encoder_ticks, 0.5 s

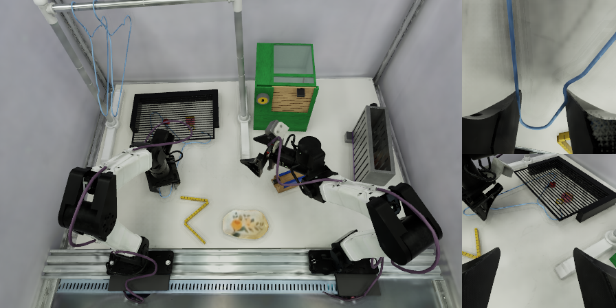R joints 30 78 29 44 -31 -3, 298 -38 189, 48 87 -7, 87 -49 -1, 84. L joints -14 89 49 -40 -9 -31, 247 251 29, 18 11 -98, 30 -95 -5, 51. Camera -174 -13 980, 50 4 -87, 0 -100 -4
2392,2935,2380,2547,1698,2016,84,1888,3065,2600,1588,1945,1692,51

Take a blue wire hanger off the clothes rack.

2392,2935,2381,2547,1698,2016,84,1866,3031,2544,1648,1894,1682,11
